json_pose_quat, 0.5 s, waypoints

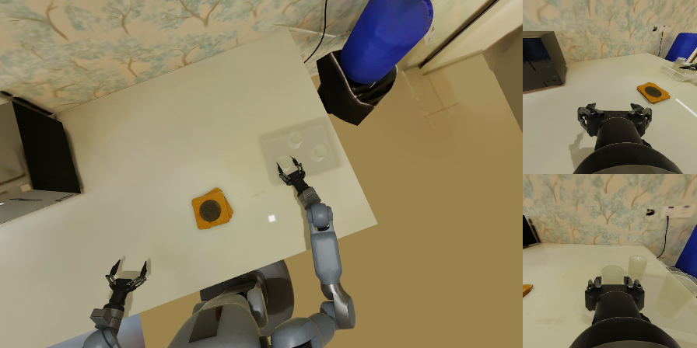R 552 -360 87, 88 23 -41, 25 -97 0, 62. L 294 326 157, 77 -23 -59, -28 -96 2, 103. Camera 371 -217 1273, 12 -3 -99, -24 -97 0
{"right": {"position": [0.552, -0.360, 0.087], "rotation": [0.068, -0.833, -0.106, -0.539], "gripper": 0.062}, "left": {"position": [0.294, 0.326, 0.157], "rotation": [0.071, 0.884, -0.121, 0.446], "gripper": 0.103}}

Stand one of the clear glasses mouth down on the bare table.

{"right": {"position": [0.552, -0.359, 0.108], "rotation": [0.068, -0.832, -0.105, -0.540], "gripper": 0.021}}
